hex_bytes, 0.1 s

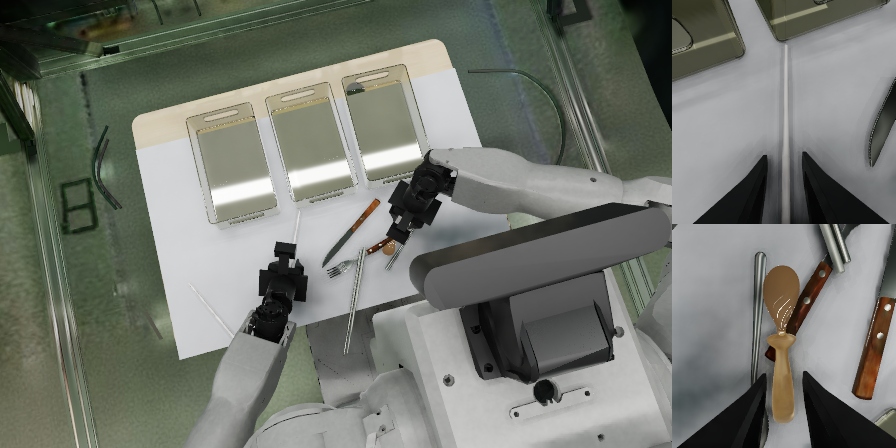R 149 1100 221, -17 94 -29, -87 0 50, 33. L -110 1110 126, 8 77 64, 99 0 -14, 30. Camera 1124, 0 98 19, 100 0 0

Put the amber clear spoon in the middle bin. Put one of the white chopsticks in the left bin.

800800800800800800A177FD804806800800800A7B
